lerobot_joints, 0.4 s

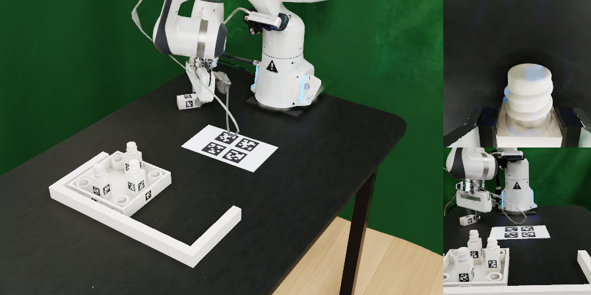R joints 24 34 -49 -166 129 151 -62, 129 -194 24, 10 -9 -99, 68 73 0, 30. Camera 1278 619 770, -71 -45 -55, -54 84 0
{"j1.pos": 23.7, "j2.pos": 34.0, "j3.pos": -49.2, "j4.pos": -166.2, "j5.pos": 128.7, "j6.pos": 151.5, "j7.pos": -61.9, "grip.pos": 37}

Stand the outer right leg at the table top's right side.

{"j1.pos": 20.1, "j2.pos": 21.3, "j3.pos": -48.6, "j4.pos": -162.4, "j5.pos": 92.4, "j6.pos": 160.8, "j7.pos": -25.2, "grip.pos": 0}
